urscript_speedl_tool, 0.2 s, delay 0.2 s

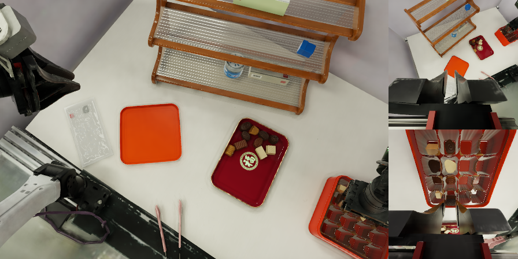R 413 684 -2, 32 93 -20, -49 -2 -87, 25. L -210 390 199, 73 48 49, 56 -1 -83, 20. Camera 762, 1 96 27, 100 -1 0

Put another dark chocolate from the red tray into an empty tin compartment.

speedl(in_tool([-0.001, 0.007, 0.010, -0.02, 0.00, -0.01]), a=5) # right
rq_move(197) # right
speedl(in_tool([0.000, 0.000, 0.000, 0.00, 0.00, 0.00]), a=5) # left
rq_move(197) # left
